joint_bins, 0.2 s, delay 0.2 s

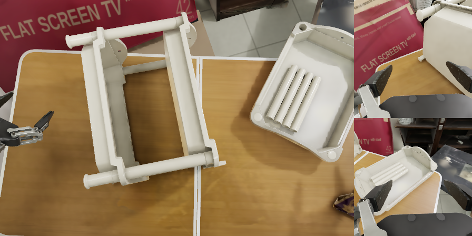R joints -84 57 73 105 11 -34 -61, 428 -444 223, 76 31 -58, 39 -92 2, 100. L joints 103 -40 -68 -105 -41 23 37, 432 454 227, 77 -30 -56, -37 -93 -2, 100. Camera 284 118 841, 20 0 -98, 4 -100 0

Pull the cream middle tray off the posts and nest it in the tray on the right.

114 94 103 132 197 111 172 255 127 126 123 107 123 155 109 255
